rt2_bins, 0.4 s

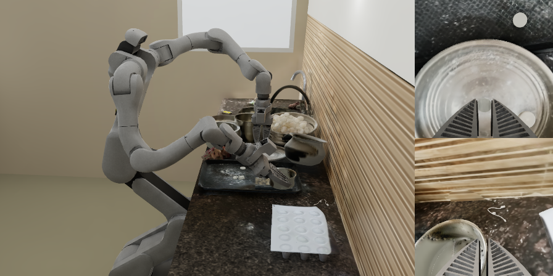R 491 -213 79, 75 21 -63, 13 -98 -17, 10. L 385 203 70, 0 1 -100, -99 10 0, 20. Base. Camera 371 -1748 816, -12 93 -34, 99 13 0

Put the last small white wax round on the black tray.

0 95 111 128 128 128 125 255 126 97 132 129 128 127 221 128 128 128
